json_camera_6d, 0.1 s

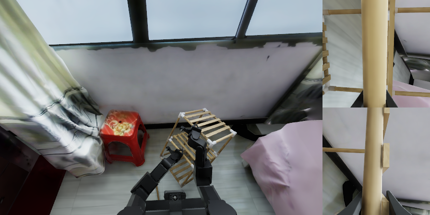R 252 140 1081, 27 -45 85, 27 -81 -51, 23. L 170 370 1229, 56 -16 81, 39 -81 -43, 17. Camera 1528, -1 -69 -73
{"right": {"position": [0.252, 0.140, 1.081], "rotation": [-0.923, -0.370, 0.103, 0.269, -0.814, -0.514], "gripper": 0.023}, "left": {"position": [0.170, 0.370, 1.229], "rotation": [-0.731, -0.560, 0.389, 0.393, -0.812, -0.431], "gripper": 0.017}}

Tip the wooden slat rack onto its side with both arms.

{"right": {"position": [0.261, 0.106, 1.080], "rotation": [-0.895, -0.437, 0.089, 0.340, -0.797, -0.500], "gripper": 0.000}, "left": {"position": [0.164, 0.332, 1.227], "rotation": [-0.698, -0.598, 0.394, 0.445, -0.793, -0.416], "gripper": 0.000}}
